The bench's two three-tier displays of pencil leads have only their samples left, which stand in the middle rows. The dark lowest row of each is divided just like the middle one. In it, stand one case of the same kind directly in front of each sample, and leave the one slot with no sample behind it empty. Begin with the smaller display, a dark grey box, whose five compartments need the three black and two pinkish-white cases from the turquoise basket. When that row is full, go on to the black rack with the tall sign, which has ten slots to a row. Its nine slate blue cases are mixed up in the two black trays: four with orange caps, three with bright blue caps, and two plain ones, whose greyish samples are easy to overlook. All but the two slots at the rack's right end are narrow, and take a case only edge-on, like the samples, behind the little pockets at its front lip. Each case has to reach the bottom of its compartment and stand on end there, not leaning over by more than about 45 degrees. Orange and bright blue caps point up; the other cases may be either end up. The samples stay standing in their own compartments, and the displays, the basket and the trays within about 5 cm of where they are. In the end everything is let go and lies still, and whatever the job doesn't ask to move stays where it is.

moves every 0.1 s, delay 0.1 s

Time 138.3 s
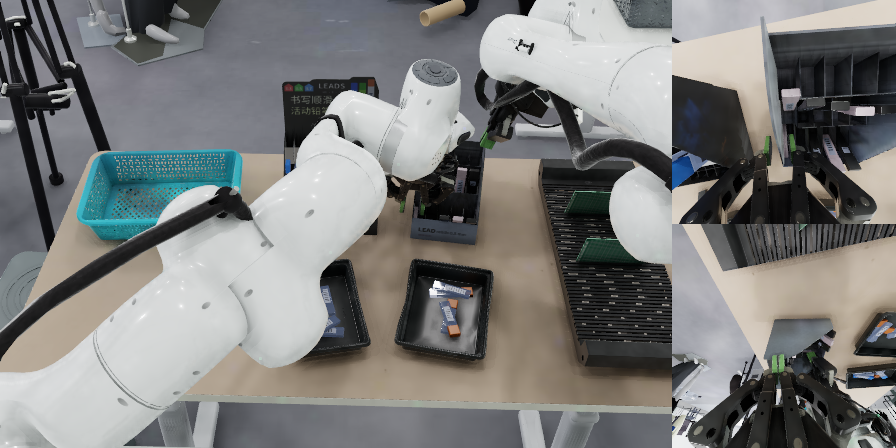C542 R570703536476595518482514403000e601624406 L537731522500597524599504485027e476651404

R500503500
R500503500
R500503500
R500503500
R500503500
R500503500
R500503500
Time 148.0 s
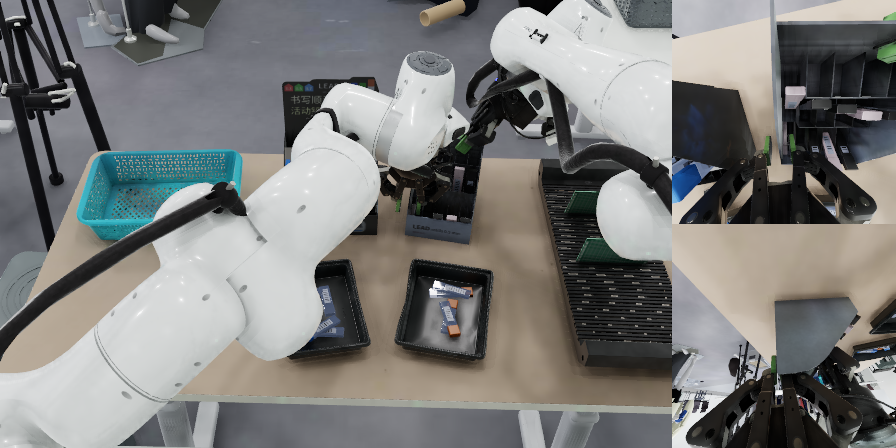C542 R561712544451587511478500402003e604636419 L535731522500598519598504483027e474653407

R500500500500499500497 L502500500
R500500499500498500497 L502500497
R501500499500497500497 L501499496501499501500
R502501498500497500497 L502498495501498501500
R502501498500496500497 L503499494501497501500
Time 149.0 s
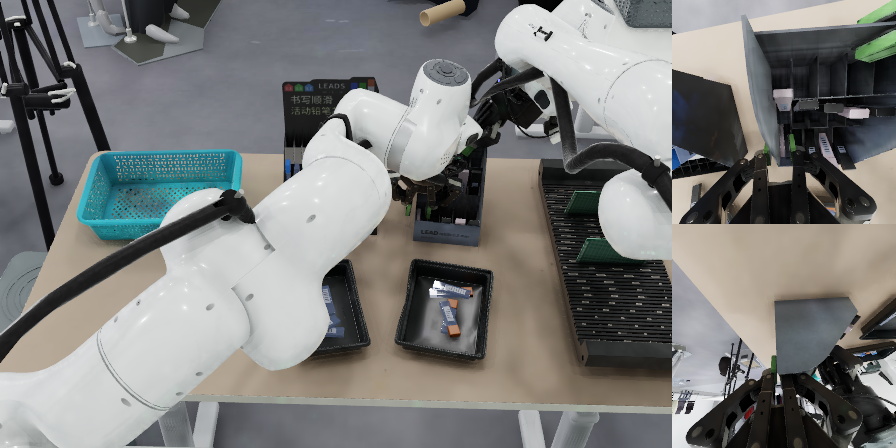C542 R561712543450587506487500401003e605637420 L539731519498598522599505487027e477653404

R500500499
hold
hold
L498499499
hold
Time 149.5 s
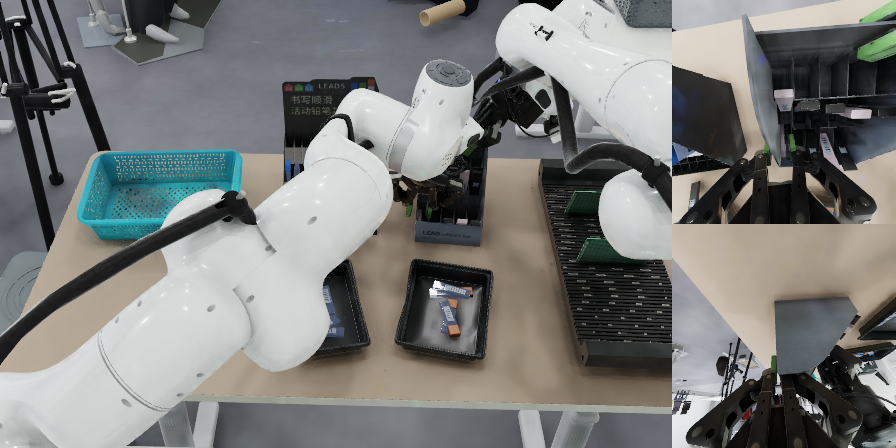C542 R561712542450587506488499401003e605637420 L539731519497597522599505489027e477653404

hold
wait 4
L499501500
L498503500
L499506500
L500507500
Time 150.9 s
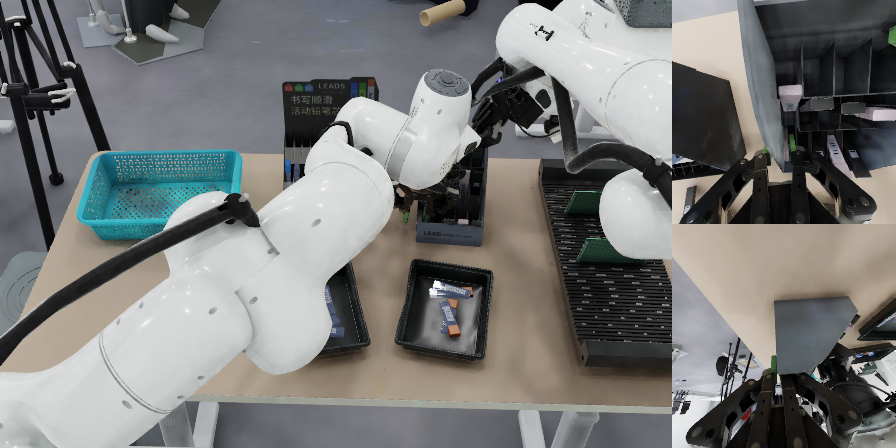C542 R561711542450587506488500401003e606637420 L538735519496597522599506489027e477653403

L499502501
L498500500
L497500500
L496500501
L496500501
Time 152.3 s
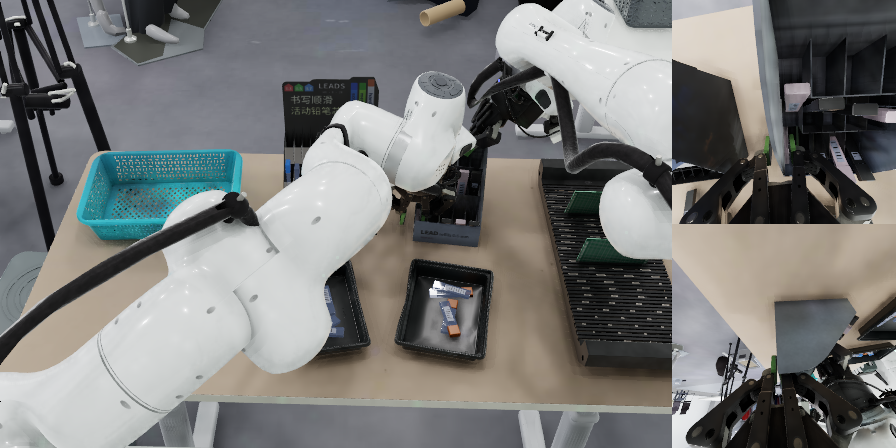C542 R561712542450587505488500401003e606637420 L537736519497597522599506489027e477652403

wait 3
L499499500
hold
L499497500
L500496499
L500494500
L500494500
L501494501
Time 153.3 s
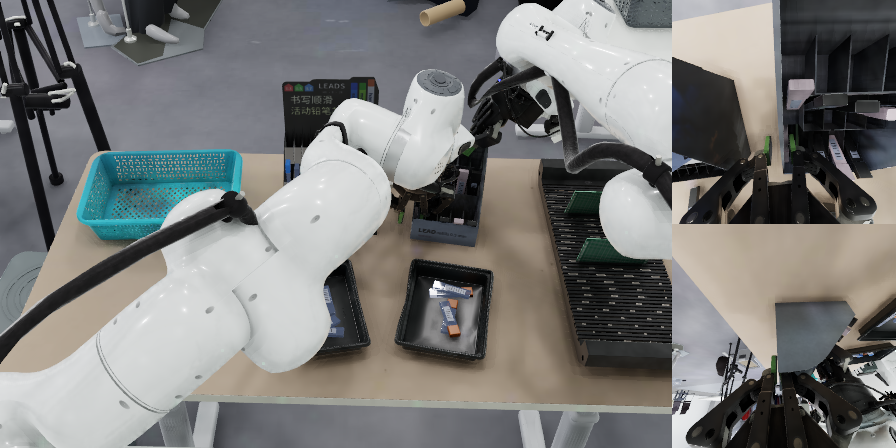C542 R562711542451587506488500401003e606637420 L536735519497598522599506489027e477652403

L501494501
L501493501
L501493501
L501495501
L501497501
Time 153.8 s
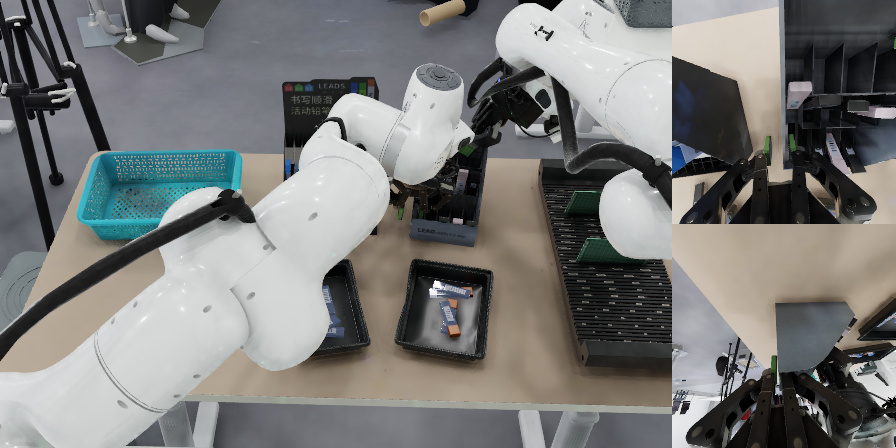C542 R561711542450587506488500401003e605637420 L536733519497598522599506489027e477651402

L502498501
L502498501
L502498501
L502498501
hold
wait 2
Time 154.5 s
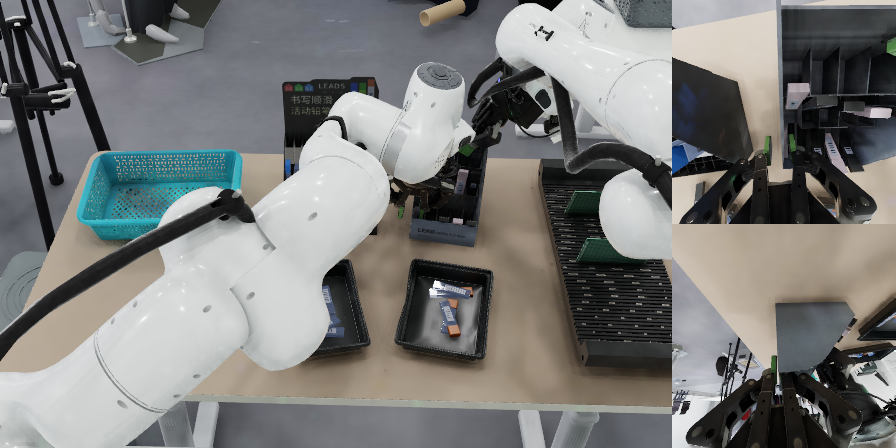C542 R561712542450587505488500401003e605637420 L536732519497597522599506489027e477651402

hold
R500501500 L501500500
R500502500 L503499500
R500504500 L503498500
R500505500 L502499500
R500506500 L502500500
R501506500
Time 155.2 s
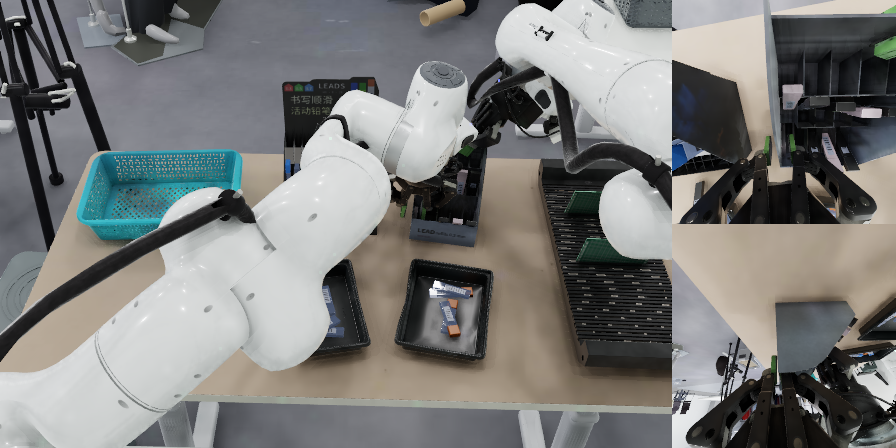C542 R561712542450587506488500401003e605637420 L537732519497597522599506489027e477651403

R502507500 L502500500
R502508500 L502500499
R502508500 L502500499
R503508500
R503508499
R503508499
R503508499
R504508499
R504508499
R504508499
R503509499 L500501500
R502510500 L499501500
R502511500
R502512500
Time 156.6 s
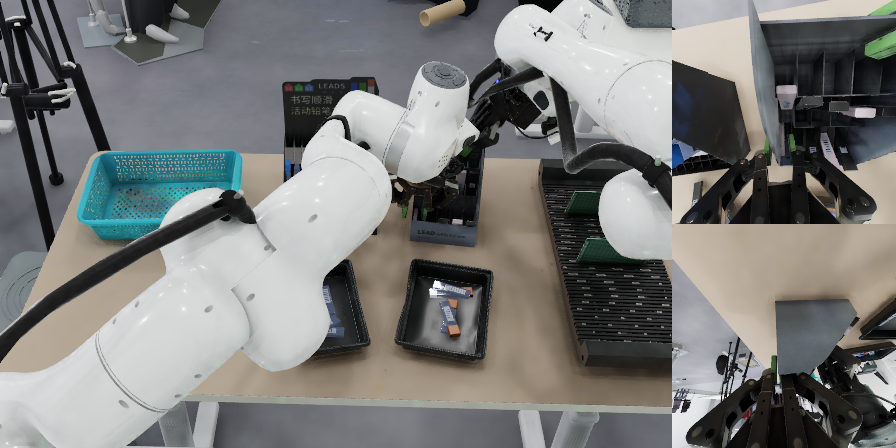C542 R560712542449586506488500401003e605637420 L537732519497597522599506489027e477652403

R502513500
R501514500
R501514500
R501514500
R501514500
R501514500
R501514500
R501514500
R501514500
R501514500
R501515499 L499499503502501499500
R502515499 L498500506504503498500
R502515499 L498500505503503499500
R502516498 L499501504503503499500
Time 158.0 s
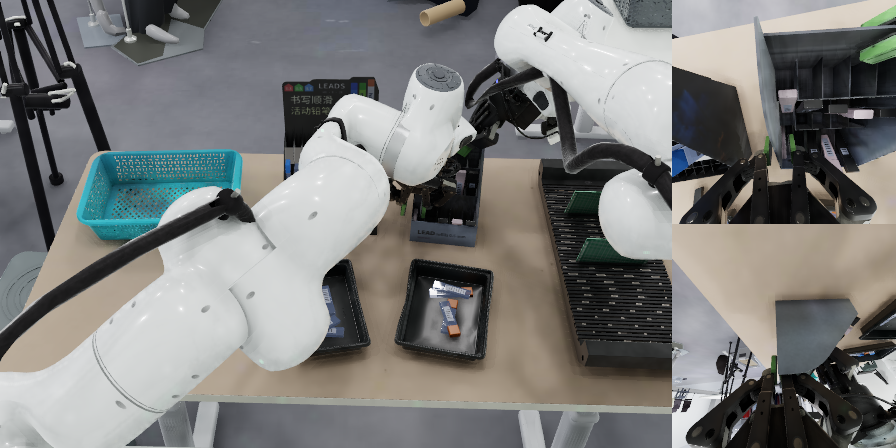C542 R560712542449586506488500401003e605638420 L537732520499597525599505486027e477650402

R502516498 L501499506503503499500
R502516498 L500501505503502499500
R503517497 L499502503
R503517497 L500502502
R503517497 L500503502
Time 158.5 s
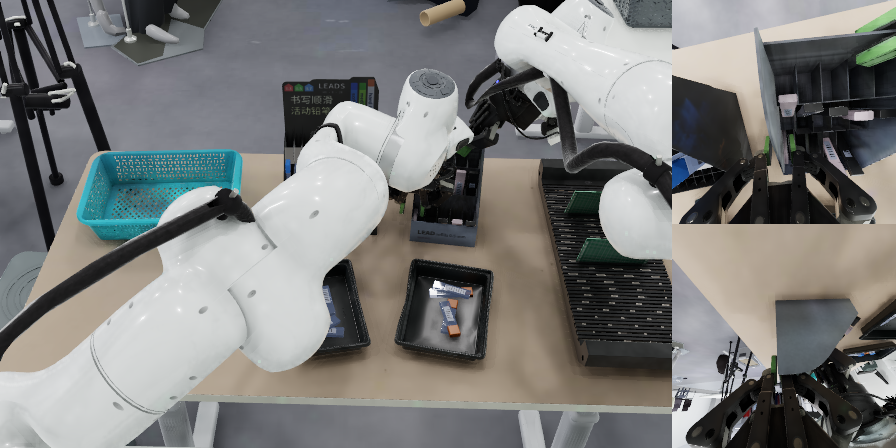C542 R560712542449586506488500401003e605637420 L537732522501596529598504483027e477649401

R503517497 L500505502
R503517497 L501506502
R503517497 L501506501
R503517497 L501506501
R503517497 L501505501
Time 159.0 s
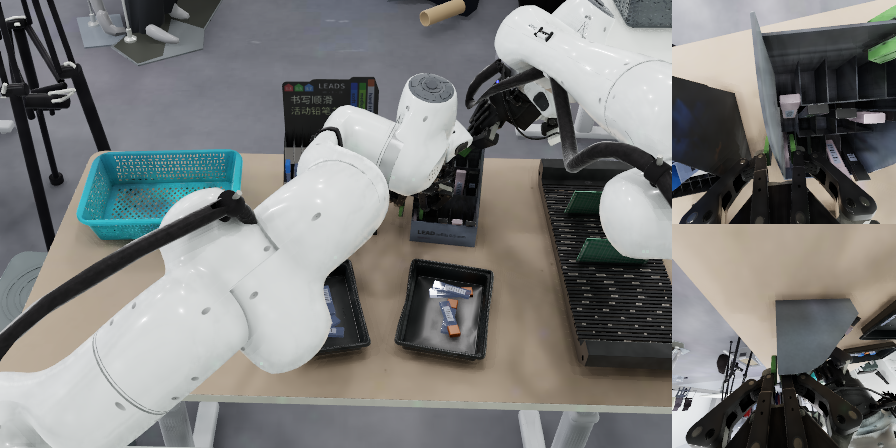C542 R560712542449586506488500401003e605637420 L536734523501596529598504483027e477650401

R503517497 L501504501
R503517497 L501502501
R503517497
R503517497
R503517497
R503517497
R503517497
R503517497
R503517497 L500500500
R503517497 L498500500
R503517497 L497500500
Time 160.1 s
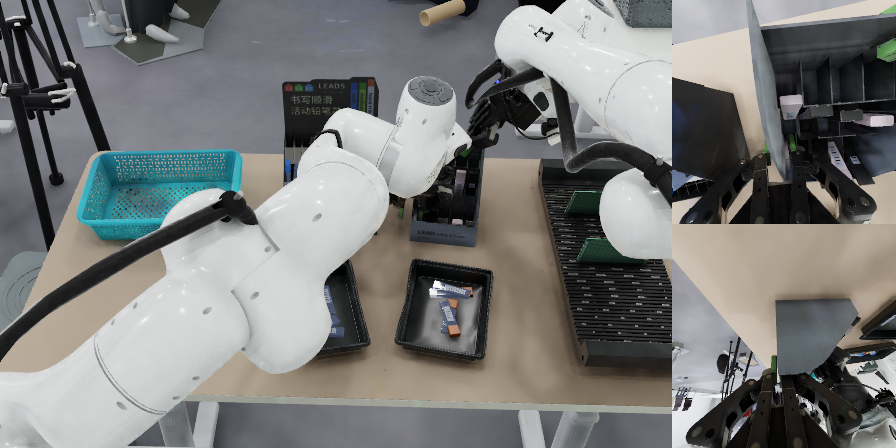C542 R560712542449586506488500401003e605637420 L536736523501596529598504483027e477651402

R503517497 L496500500
R503517497 L496500500
R503517497 L496499500
R503517497 L496498500
R503517497 L496496500
R503517497 L496495500
R503517497 L496495500
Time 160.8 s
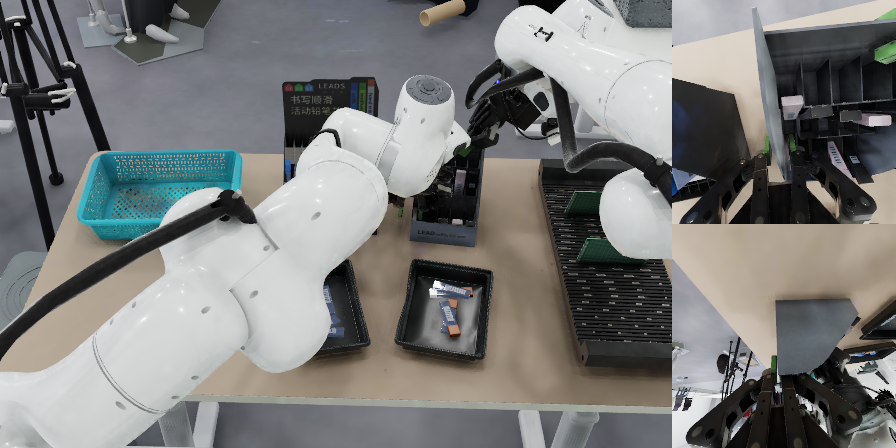C542 R560712542449586506488500401003e605637420 L536735523502596529598503483027e477650401

R503517497 L496495500
R503517497 L496495500
R503517497 L496496500
R503517497 L495498500
R503517497 L496499500
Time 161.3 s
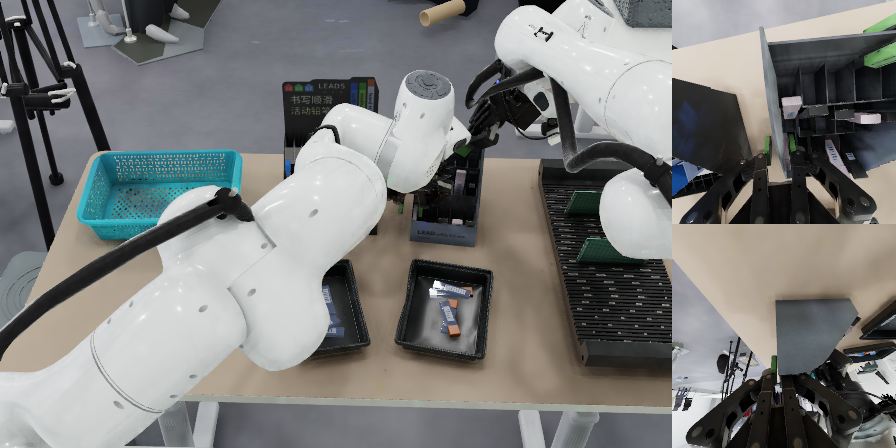C542 R560712542449586506488500401003e605637420 L536733523502596529598503483027e477650401

R503517497 L496499500
R503517497 L496499500
R503517497 L496499500
R503517497 L496499500
R503517497 L496500500
R503517497 L496500500
R503517497 L497500500
R503517497 L497500500
R503517497 L497500500
R503517497 L497498500
R503517497 L497496500
R503517497 L497495500
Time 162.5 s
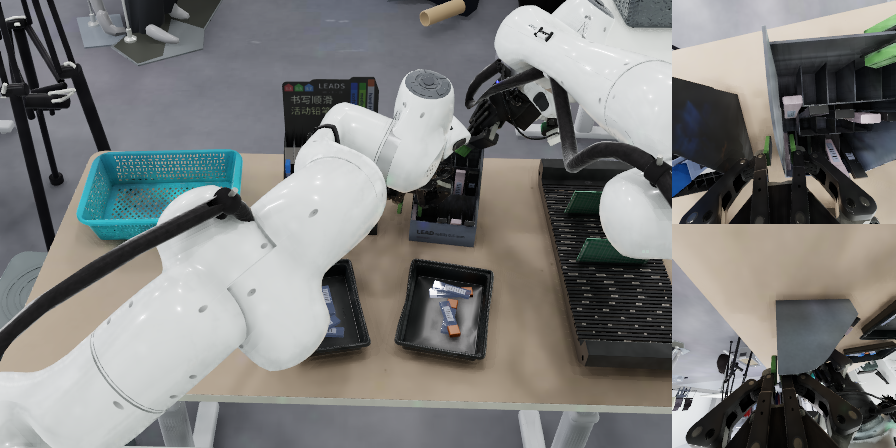C542 R560712542449586507488500401003e605637420 L536733523502596529598504483027e477649401

R504517497 L498494500
R504517497 L498495500
R504517497 L499495500
R504517497 L498495500
R504517497 L499494501
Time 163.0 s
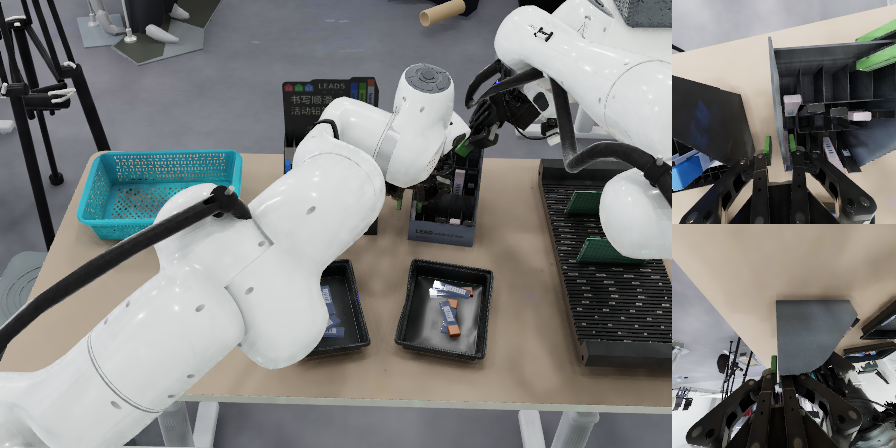C542 R560712543449586507488500401003e605637420 L535730523501596529598504483027e476648401

R504517497 L499494501
R504517497 L499494501
R504517497 L499497501
R504517497 L499498501
R504517497
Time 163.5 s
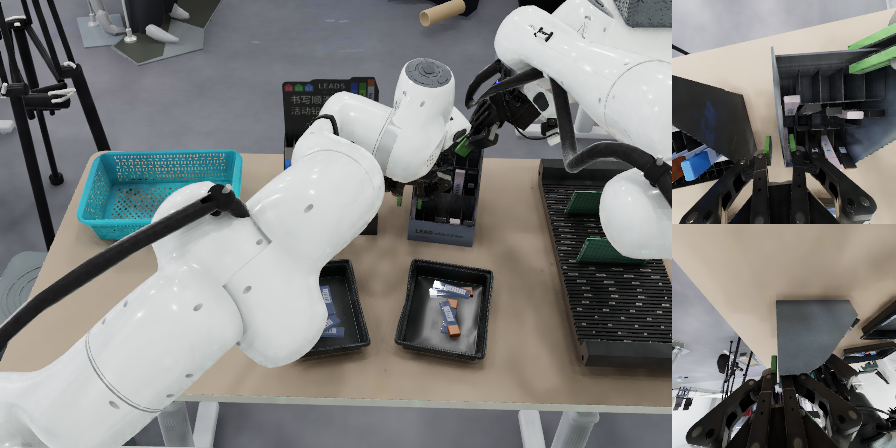C542 R560712543449586507488500401003e605637420 L535728523501596529598504483027e476647401

R504517497
R504517497
R504517497
R504517497
R504517497
R504517497 L501500500
R504517497 L504500500
R504517497 L504500500
R504517497 L504501500
R504517497 L504504498500501499500
R504517497 L503506496500502499500
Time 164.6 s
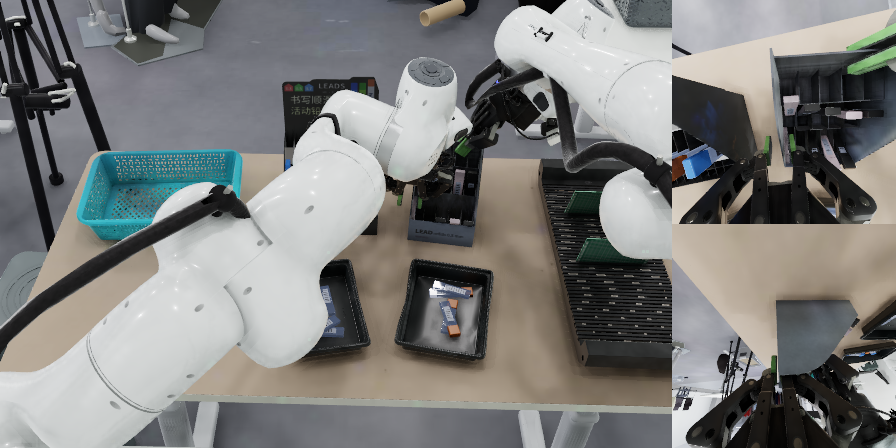C542 R560712543449586507488500401003e605637420 L535728523500596529598505483027e476648401

R504517497 L503505496
R504517497 L502504495500502499500
R504517497 L503503495
R504517497 L502504496
R504517497 L501502498
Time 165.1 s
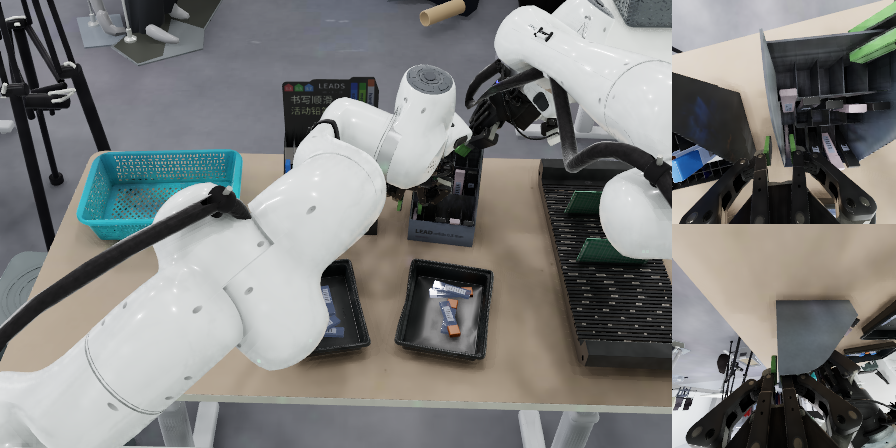C542 R560712543449586507488500401003e605637420 L535730521501596529598505481027e476647400

R504517497 L500500499
R504517497 L499500499
R504517497 L499500500
R504517497
R504517497 L502500499
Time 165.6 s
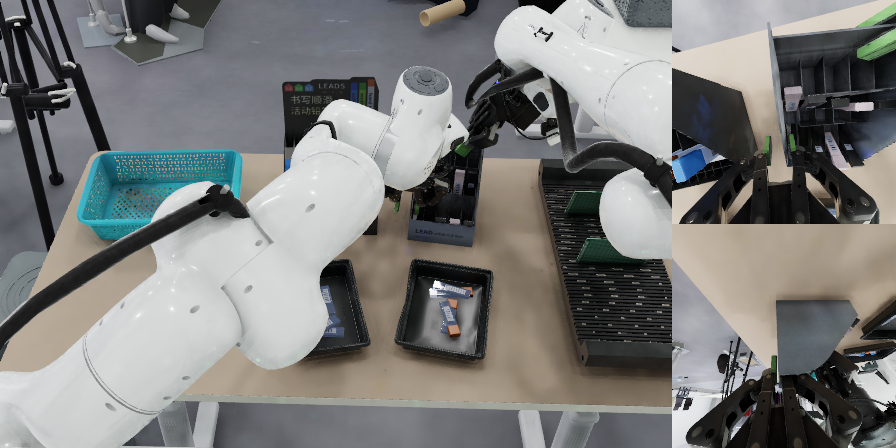C542 R560712543449586507488500401003e605637420 L534730521501596529598505481027e476646399

R504517497 L502501499
R504517497 L502501499
R504517497 L502500499
R504517497
R504517497
R504517497
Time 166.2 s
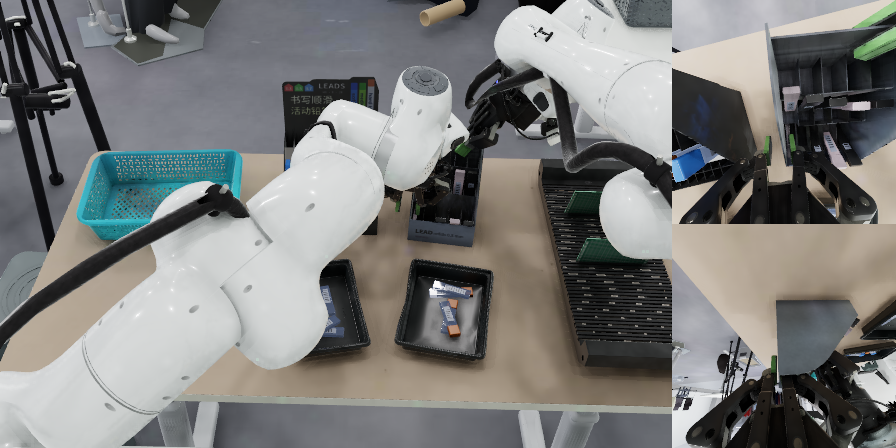C542 R560712543449586507488500401003e605637420 L535730521502596529598504480027e476646399

R504517497
R504517497
R504517497
R504517497 L502500500
R504517497 L503500501
R504517497 L504500501500498500500
R504517497 L504501502
R504517497 L503503502
R504517497 L501505502
R504517497 L499506501
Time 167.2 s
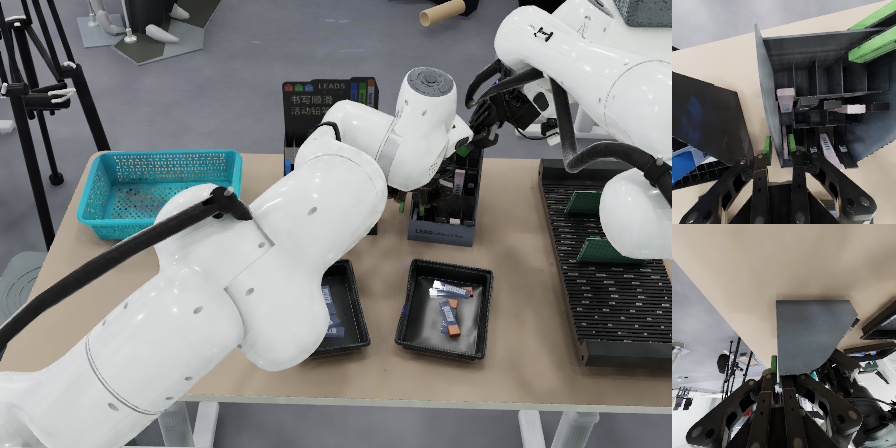C542 R560712543449586507488500401003e605637420 L536731521502596529598504482027e476647400

R504517497 L500506501
R504517497 L500505501
R504517497 L500505501
R504517497 L500505500
R504517497 L501506500
